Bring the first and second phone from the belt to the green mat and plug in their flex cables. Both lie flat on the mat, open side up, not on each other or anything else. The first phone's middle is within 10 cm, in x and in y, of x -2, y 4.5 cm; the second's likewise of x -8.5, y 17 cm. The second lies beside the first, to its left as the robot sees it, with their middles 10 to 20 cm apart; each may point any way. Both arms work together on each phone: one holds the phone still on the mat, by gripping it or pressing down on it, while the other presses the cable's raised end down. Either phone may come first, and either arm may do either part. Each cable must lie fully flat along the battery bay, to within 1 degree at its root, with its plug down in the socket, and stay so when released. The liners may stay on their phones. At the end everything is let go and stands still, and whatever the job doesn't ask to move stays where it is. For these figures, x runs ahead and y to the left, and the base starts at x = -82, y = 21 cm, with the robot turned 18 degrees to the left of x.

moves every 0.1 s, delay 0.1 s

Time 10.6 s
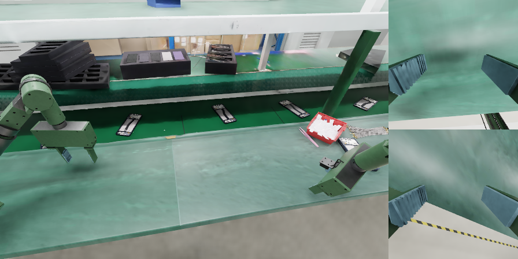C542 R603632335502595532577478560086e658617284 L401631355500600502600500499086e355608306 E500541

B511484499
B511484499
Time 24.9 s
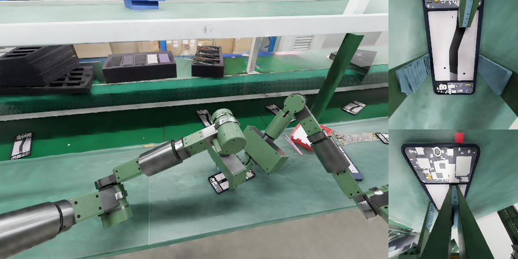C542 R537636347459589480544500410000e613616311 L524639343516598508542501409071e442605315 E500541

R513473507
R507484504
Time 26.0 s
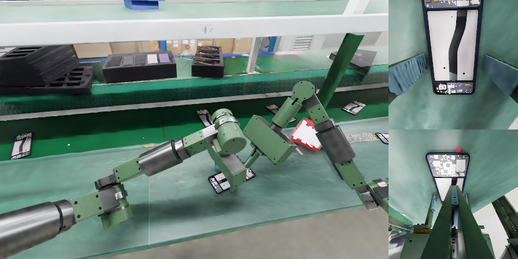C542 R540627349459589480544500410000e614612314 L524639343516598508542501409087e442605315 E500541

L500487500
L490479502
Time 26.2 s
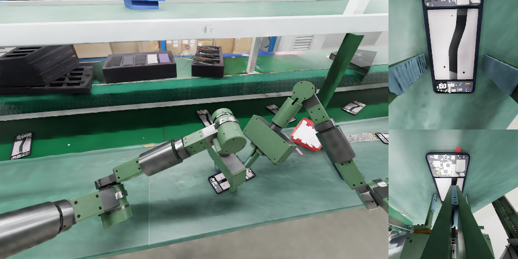C542 R540627349459589480544500410000e614612314 L523638343515599508542501409087e442604316 E500541

L479472504500498500500
L460481508500490500500
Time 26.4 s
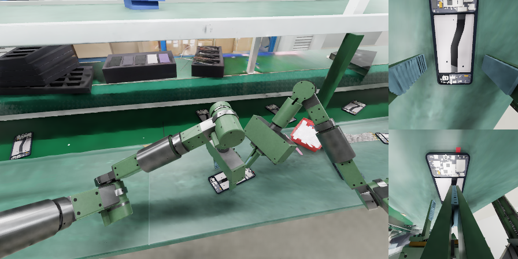C542 R540627349459589480544500410000e614612314 L521633343515599508543500410087e441603317 E500541

L444492511500485500500
L438499512500485500500
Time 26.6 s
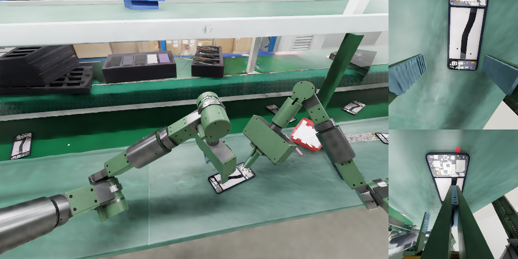C542 R540627349459589480544500410000e614612314 L511629345515598509551500414087e435604318 E500541

L436502512500486500500e447509509
L436502512500486500500e444505509
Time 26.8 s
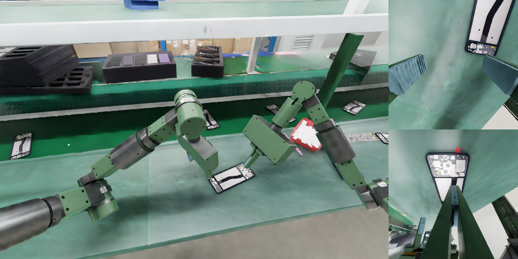C542 R540627349459589480544500410000e614612314 L498629348514598511560500420087e426608320 E500541

L435500513501486501500
L436501512500486501500
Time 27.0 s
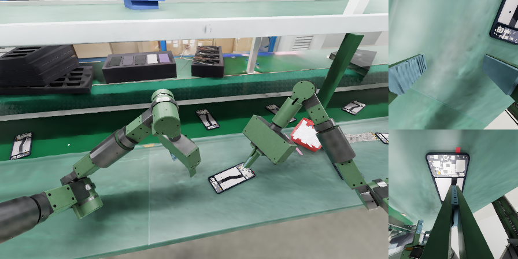C542 R540627349459589480544500410000e614612314 L484629351513598513569501427087e414610321 E500541

L437501512500485500500e444499501
L436501512500485500500e438493501
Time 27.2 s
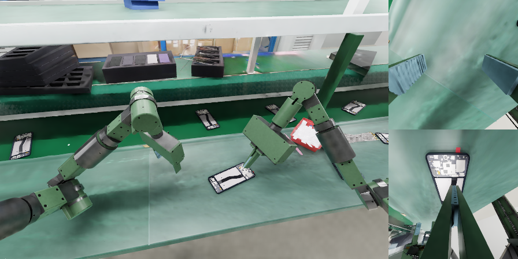C542 R540627349459589480544500410000e614612314 L470629354511598514576500435087e404611321 E500541

L434501513500486501500
L436501512500486501500
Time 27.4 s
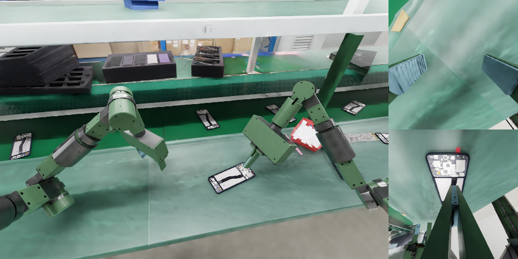C542 R540627349459589480544500410000e614612314 L457629356509598515583501444087e391610321 E500541

L437500511500486500500e441489491
L436500511500485500500e436483489
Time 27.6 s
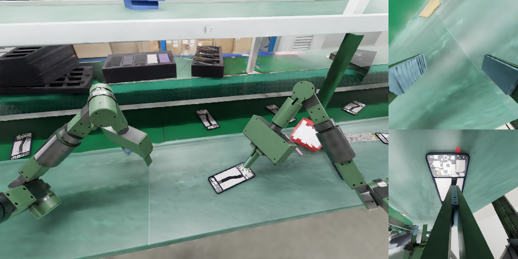C542 R540627349459589480544500410000e614612314 L443629359508598516588500453087e380609319 E500541

L435500512500485500500
L436501512500486500500
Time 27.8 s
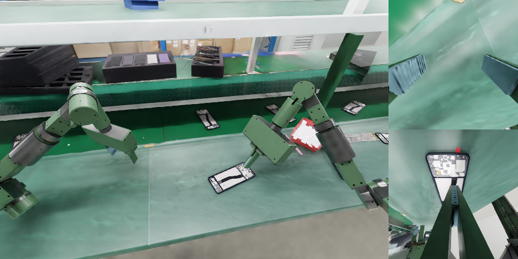C542 R540627349459589480544500410000e614612314 L429629362506598517593500463087e367606316 E500541

L436500511500486500500e451486480
L436500511500485501500e452482479
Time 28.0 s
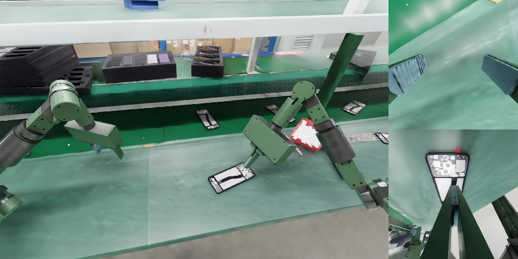C542 R540627349459589480544500410000e614612314 L419628364505598517596500471087e360606314 E500541

L435500511500485501500
L436500511500486500500
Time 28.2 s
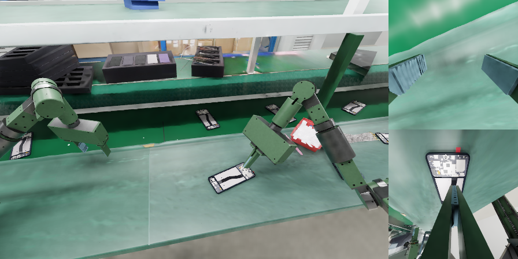C542 R540627349459589480544500410000e614612314 L402628367502598518599501484087e348601308 E500541

L435501511500486500500
L436501511500485500500
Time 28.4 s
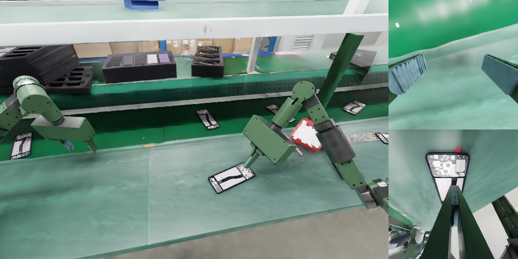C542 R540627349459589480544500410000e614612314 L389628370501598518600500495087e341599304 E500541

L437500510500485500500
L437500510500486501500
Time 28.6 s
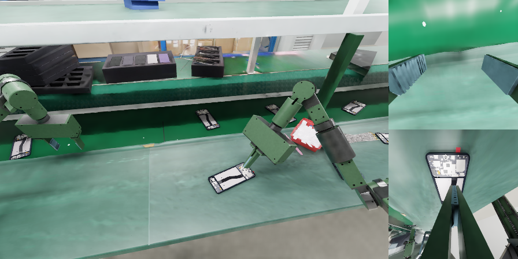C542 R540627349459589480544500410000e614612314 L375628372499598518600500506087e336597299 E500541

L437500511500486500500
L437500511500486500500
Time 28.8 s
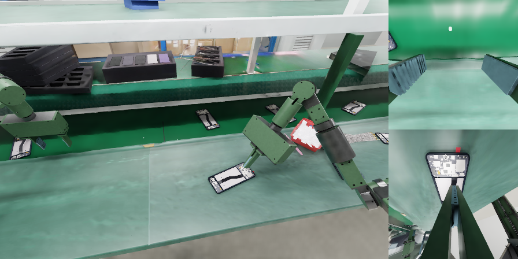C542 R540627349459589480544500410000e614612314 L362628375497598518599500517087e332595296 E500541

L437500510500486500500
L439502510500485500500
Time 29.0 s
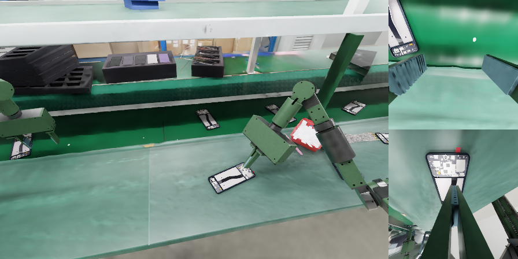C542 R540627349459589480544500410000e614612314 L348629377495598517596500527087e329593294 E500541

L441503510500484500500
L450509509500488500500
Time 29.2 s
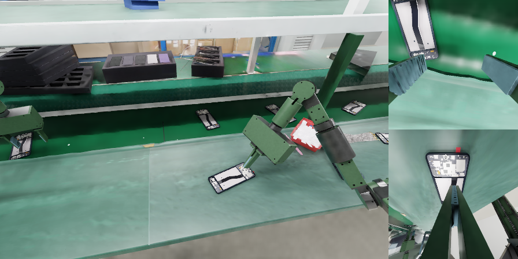C542 R540627349459589480544500410000e614612314 L335630380493598516592500538087e327591293 E500541

L458514507500492500500
L471518505500495500500
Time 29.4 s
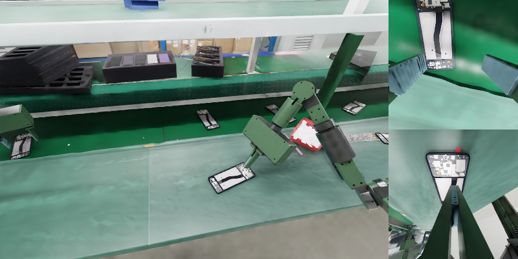C542 R540627349459589480544500410000e614612314 L326631381492598516589500545087e326589293 E500541

L482520503500497500500
L490515501
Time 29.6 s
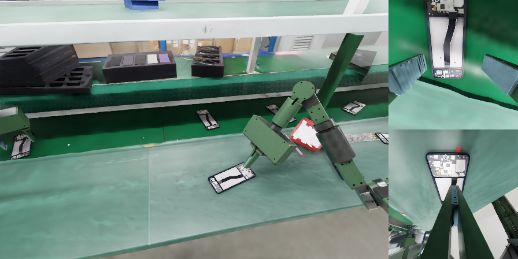C542 R540627349459589480544500410000e614612314 L319636383492598516587500549087e326589293 E500541

L495511501500499500500
L497505501
